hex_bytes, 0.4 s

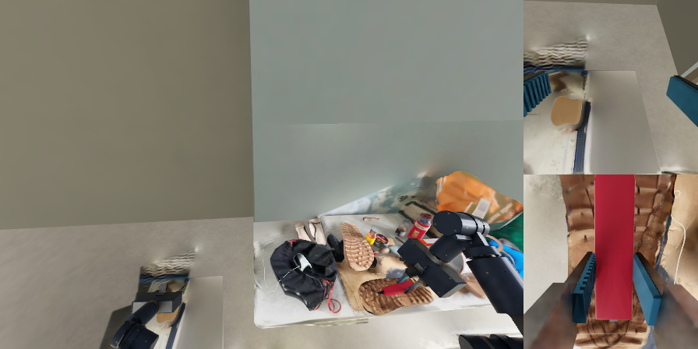R 519 683 336, -25 97 -5, -17 1 98, 27. L -414 894 426, 0 68 74, 100 -3 2, 91. Base. Camera 758, 0 53 85, 100 0 0

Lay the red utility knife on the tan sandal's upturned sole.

7DE80A87C7F4809806FFF800800800800800800018800800800
